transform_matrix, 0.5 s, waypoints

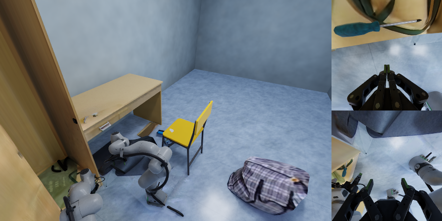R 325 -294 328, -9 18 -98, -91 -42 0, 90. L 472 -48 124, 3 0 -100, -26 -96 -1, 5. Camera -469 442 1590, 33 -77 -55, -92 -39 0
right matrix: 0.410 -0.908 -0.091 0.325 -0.889 -0.420 0.185 -0.294 -0.206 0.005 -0.979 0.328; gripper: 0.090
left matrix: 0.965 -0.262 0.026 0.472 -0.262 -0.965 0.003 -0.048 0.024 -0.010 -1.000 0.124; gripper: 0.005

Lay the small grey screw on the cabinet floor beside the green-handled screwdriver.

right matrix: 0.410 -0.907 -0.091 0.325 -0.889 -0.420 0.184 -0.294 -0.205 0.005 -0.979 0.328
left matrix: 0.920 0.391 -0.016 0.542 0.391 -0.920 -0.034 -0.081 -0.028 0.025 -0.999 0.157; gripper: 0.000
